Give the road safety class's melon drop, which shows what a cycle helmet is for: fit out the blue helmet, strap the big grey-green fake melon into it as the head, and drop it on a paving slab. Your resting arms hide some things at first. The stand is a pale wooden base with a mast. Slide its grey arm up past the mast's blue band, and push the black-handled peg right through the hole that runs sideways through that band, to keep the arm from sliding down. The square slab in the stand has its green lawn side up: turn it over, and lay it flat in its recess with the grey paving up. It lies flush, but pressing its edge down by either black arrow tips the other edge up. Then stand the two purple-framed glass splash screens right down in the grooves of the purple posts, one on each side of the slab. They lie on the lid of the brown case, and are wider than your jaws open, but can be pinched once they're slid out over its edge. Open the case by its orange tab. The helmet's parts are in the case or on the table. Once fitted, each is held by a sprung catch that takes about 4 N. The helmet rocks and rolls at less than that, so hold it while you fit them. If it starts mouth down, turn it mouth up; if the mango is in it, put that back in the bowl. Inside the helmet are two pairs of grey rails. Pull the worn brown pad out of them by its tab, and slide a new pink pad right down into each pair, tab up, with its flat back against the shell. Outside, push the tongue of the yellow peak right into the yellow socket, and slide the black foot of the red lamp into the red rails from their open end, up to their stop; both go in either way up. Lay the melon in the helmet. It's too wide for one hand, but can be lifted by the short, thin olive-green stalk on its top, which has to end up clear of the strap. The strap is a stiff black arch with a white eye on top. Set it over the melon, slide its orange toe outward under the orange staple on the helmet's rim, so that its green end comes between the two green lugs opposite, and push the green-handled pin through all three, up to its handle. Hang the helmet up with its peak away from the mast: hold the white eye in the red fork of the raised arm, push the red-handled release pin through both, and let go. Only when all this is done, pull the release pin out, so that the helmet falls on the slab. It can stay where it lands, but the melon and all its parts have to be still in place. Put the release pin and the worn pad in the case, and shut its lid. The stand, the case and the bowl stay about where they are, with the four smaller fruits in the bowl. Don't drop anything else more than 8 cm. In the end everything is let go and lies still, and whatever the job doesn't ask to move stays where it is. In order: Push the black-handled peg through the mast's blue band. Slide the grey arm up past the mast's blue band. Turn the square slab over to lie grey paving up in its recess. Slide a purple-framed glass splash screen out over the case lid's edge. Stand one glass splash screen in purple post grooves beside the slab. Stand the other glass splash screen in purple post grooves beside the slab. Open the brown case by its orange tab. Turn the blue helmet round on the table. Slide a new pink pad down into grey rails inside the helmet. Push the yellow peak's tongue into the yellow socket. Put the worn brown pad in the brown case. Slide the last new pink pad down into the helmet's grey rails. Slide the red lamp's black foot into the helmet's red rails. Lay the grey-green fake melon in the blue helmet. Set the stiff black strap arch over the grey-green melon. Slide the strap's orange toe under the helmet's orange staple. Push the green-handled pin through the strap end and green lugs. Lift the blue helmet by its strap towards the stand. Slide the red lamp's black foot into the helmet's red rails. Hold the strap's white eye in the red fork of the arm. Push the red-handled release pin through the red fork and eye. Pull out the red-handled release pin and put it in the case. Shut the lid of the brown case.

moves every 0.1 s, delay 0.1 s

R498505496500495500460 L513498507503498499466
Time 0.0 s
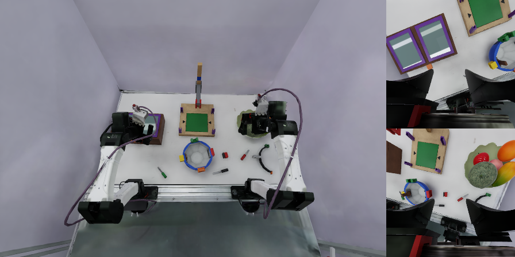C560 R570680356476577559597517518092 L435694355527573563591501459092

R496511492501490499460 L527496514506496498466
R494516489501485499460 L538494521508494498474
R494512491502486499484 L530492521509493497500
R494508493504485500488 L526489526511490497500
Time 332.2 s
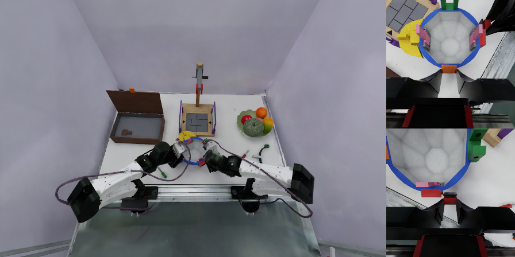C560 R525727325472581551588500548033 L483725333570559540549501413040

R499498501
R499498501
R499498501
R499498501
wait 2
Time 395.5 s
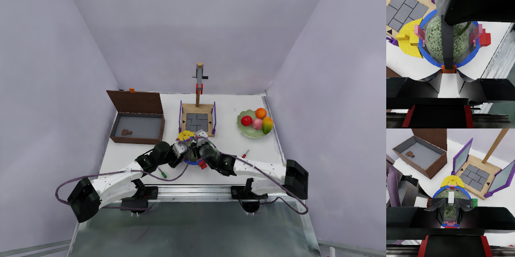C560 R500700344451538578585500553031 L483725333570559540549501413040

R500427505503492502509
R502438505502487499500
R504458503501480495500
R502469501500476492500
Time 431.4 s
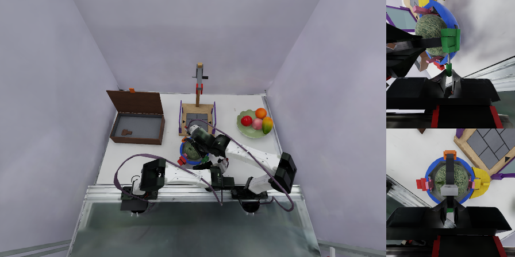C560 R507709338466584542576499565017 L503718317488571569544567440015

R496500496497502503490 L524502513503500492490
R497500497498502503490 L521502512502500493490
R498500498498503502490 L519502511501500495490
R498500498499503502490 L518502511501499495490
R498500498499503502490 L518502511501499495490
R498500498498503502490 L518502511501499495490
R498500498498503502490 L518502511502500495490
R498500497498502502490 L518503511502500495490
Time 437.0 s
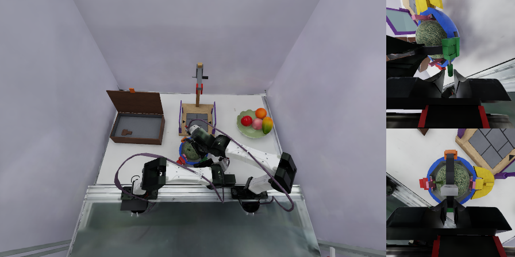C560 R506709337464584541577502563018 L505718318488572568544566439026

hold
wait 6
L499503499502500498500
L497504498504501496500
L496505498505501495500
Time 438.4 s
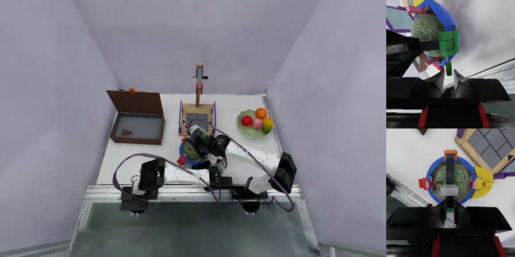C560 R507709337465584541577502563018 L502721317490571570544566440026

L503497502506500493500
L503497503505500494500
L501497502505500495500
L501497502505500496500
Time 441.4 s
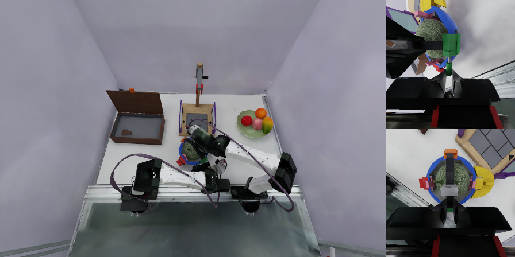C560 R507709337464584541577502563018 L503720318496567574550566443015

R487498490494499507490 L529493513505500488490
R489499491495500506490 L528493514505500490490
R491499493496500505490 L526493514504500492490
R492499495496500504490 L526494513502501493490
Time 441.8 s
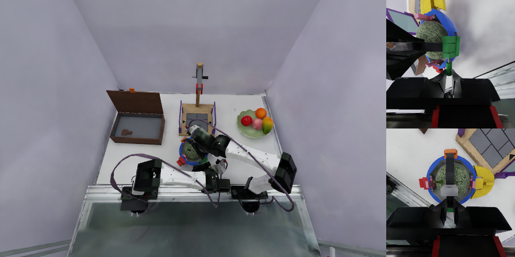C560 R507709337465584540577502564018 L504721318497566575550566444014

R491499494496500505490 L527493513503500492490
R489499493496500506490 L527492514503500491490
R487499493495500507490 L527492514504500490490
R486498492495500508490 L528491514504500490490
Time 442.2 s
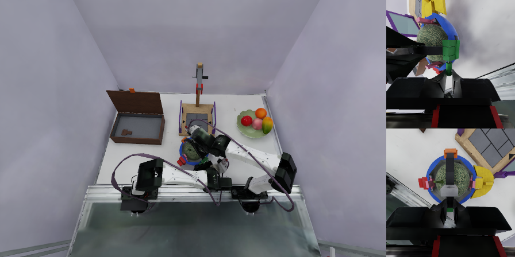C560 R507709337465585540577502564018 L506721319497566575550566444014

R484498491494500508490 L529490513505500488490
R483497490494499509490 L530489513505500488490
R486498493495500507490 L523491511504500491490
R489499495497500506490 L517492509503500494490
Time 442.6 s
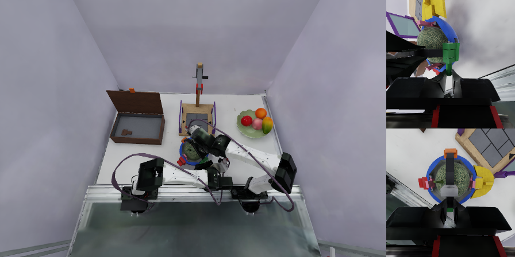C560 R507709336465585540577502564017 L507721320498566575550565443014

R491499498498501505490 L513494507502500496490
R491499498498501505490 L512494507502500496490
R492499499499501504490 L510494507501500498490
R494499500500501503490 L507495506500500499490
R496499502 L504496505500501501490
R497500503501501501490 L501497504499501502490
R499500504502501501490 L498497503499501504490
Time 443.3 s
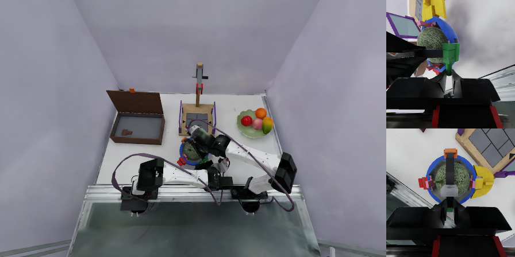C560 R507709336465585540577502564018 L507721320497566575550566443014

R499500504 L498498503499501504490
R498500503 L499498503499501503490
R498500503 L499498504499500503490
R498500503 L499498504499500503490
R498500503 L499498504499500503490
R498500503 L499498503499501503490
R498500503 L500498503499501503490
R498500503 L500498503
R498500503 L500498503
R498500502 L499499502
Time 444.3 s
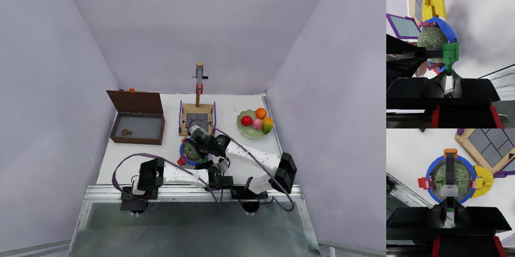C560 R507709337465585540577501564018 L507720320497567574548566442014

R498500502 L499499502
R497500502 L499499502
R497500502
R497500502
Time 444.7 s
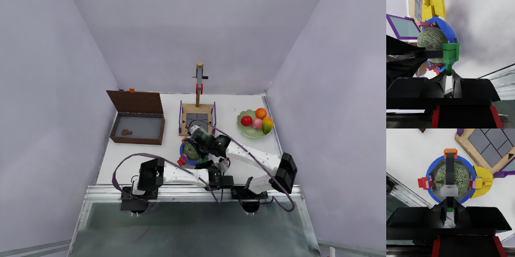C560 R507709337465585541577501563018 L507720320497567574548566442014

R498500502
R498500502
R498500501
hold
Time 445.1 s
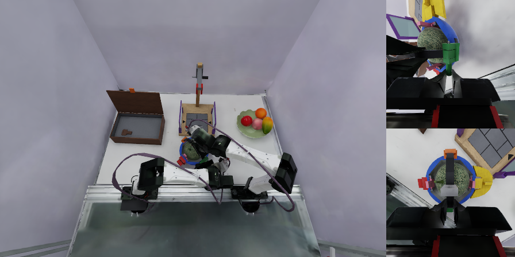C560 R507709337465584541577501563018 L507720320496568574547566442014

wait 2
L500499500500500499515
L501499500500500499515
L501499500500500499514
hold
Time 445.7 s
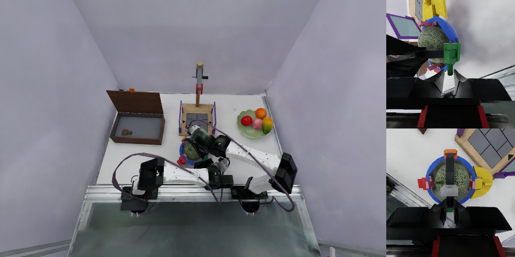C560 R507709337465584541577501563018 L507720321495567574547567442027

L503500498
L503500498
L502500498
L502500498
L501500498
L502493491
L502487484
L502480478
L502478473
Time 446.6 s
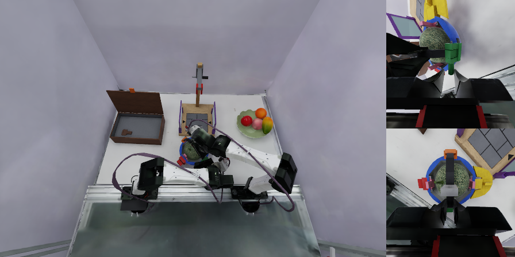C560 R507709337465584541577501563018 L507718320496567574547567442028

L498485479
R498498501500508500490 L495493487500497502500
R496496502499515500490 L493500494500497503500
R495495503499521500490 L495502497500497502500
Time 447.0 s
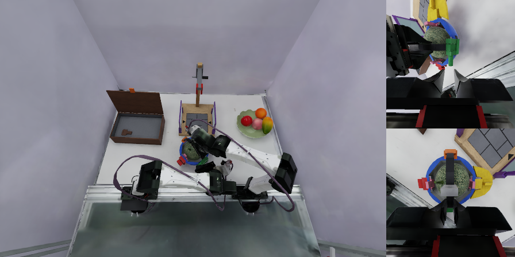C560 R507709337466584542580502560018 L508712315497567574548566442028

R494494504500525500490 L497504497
R495494505500527500490 L498505497
R497494506501529500490 L499505497
R497494508501530500490 L500505497
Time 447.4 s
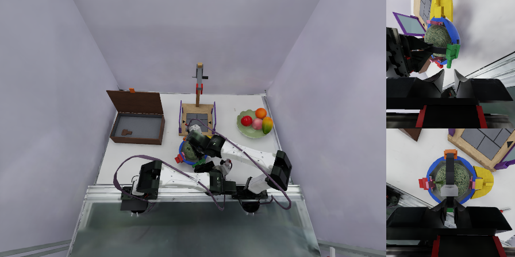C560 R504709337474585546589502545018 L507712314496567574549566443028

R498495509502530500490 L501504497
R498495510502530500490 L501502498
R499495510503530500490
R499496511503531500490
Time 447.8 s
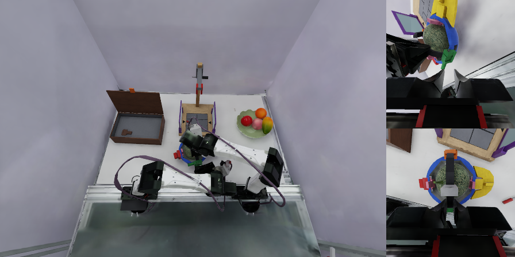C560 R502708338486586548597503522018 L507713314495567574548567443028

R499497512504531500490
R499499513504531499490
R500500514504531499490
R502501512505524499490
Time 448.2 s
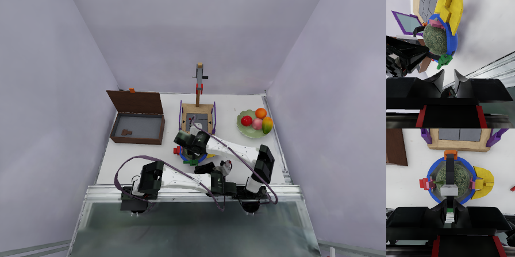C560 R500708339499587549600503497018 L507713314495567574548567443028

R504501510505516498490
R505501508505510498490
R505501508504507497490
R505501509504505497490
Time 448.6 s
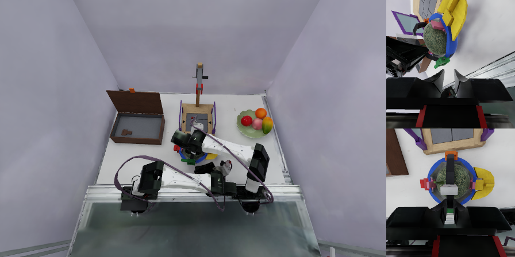C560 R499708340505587549598504483018 L507713314495567574548567443028

R505501509504504496490
R504501508504503496490
R504501507504503496490
R504501507504503496490
R505501508504503497522
R505501508504503496522
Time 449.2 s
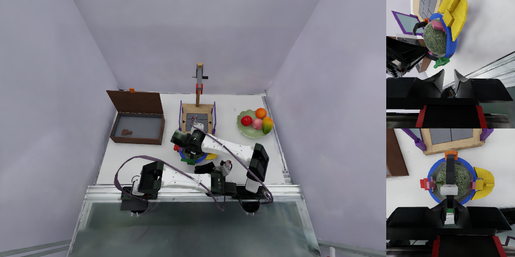C560 R499708340505587549598504482018 L507713314495567574548567443028

R505501508504503496521
R507499504503502496500
R508495503503502497500
R507493501
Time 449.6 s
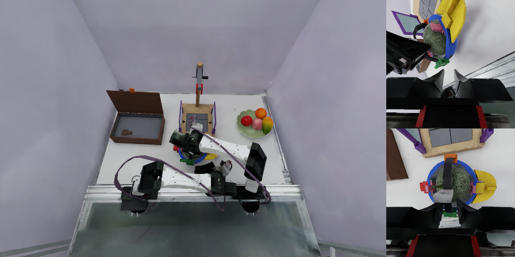C560 R499710342508585552598503480039 L507713314495567574548567443028

R506494500
R505495499
R502495498
R500495498
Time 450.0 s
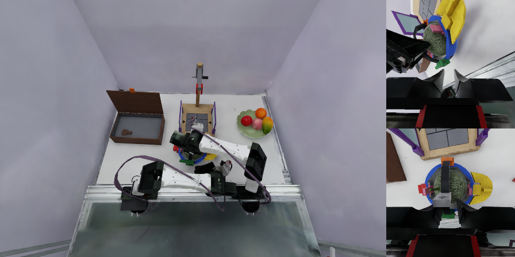C560 R501710342510584553598501479039 L507713314495567574548567443028

R499495499
R498487494
R497479488
R496472483
